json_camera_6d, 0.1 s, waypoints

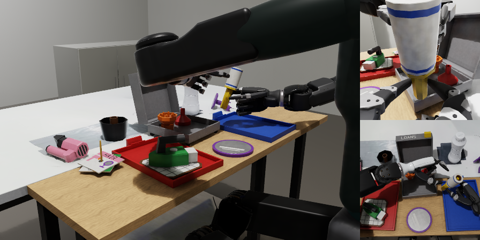R 148 -71 1054, -90 16 -41, -44 -23 87, 19, tips 20 73 204, 16 114 201, 3 69 135, -20 76 137, -43 84 138. L 129 -135 1021, 94 7 34, -32 -26 91, 53, tips 5 78 186, 9 151 181, 20 97 133, 42 104 129, 65 111 125. Camera 349, 0 -96 -29
{"right": {"position": [0.148, -0.071, 1.054], "rotation": [-0.050, -0.961, -0.273, -0.436, -0.225, 0.871], "gripper": 0.019, "thumb": [0.020, 0.073, 0.204], "index": [0.016, 0.114, 0.201], "middle": [0.003, 0.069, 0.135], "ring": [-0.020, 0.076, 0.137], "little": [-0.043, 0.084, 0.138]}, "left": {"position": [0.129, -0.135, 1.021], "rotation": [-0.152, 0.964, 0.220, -0.317, -0.258, 0.913], "gripper": 0.053, "thumb": [0.005, 0.078, 0.186], "index": [0.009, 0.151, 0.181], "middle": [0.020, 0.097, 0.133], "ring": [0.042, 0.104, 0.129], "little": [0.065, 0.111, 0.125]}}

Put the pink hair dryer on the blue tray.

{"right": {"position": [0.129, -0.061, 1.039], "rotation": [-0.093, -0.865, -0.493, -0.554, -0.367, 0.747], "gripper": 0.000, "thumb": [0.020, 0.073, 0.204], "index": [0.016, 0.114, 0.201], "middle": [0.003, 0.069, 0.135], "ring": [-0.020, 0.076, 0.137], "little": [-0.043, 0.084, 0.138]}, "left": {"position": [0.081, -0.119, 1.003], "rotation": [-0.442, 0.884, 0.155, -0.318, -0.316, 0.894], "gripper": 0.058, "thumb": [0.005, 0.079, 0.186], "index": [0.009, 0.151, 0.181], "middle": [0.020, 0.097, 0.133], "ring": [0.042, 0.104, 0.129], "little": [0.065, 0.111, 0.125]}}
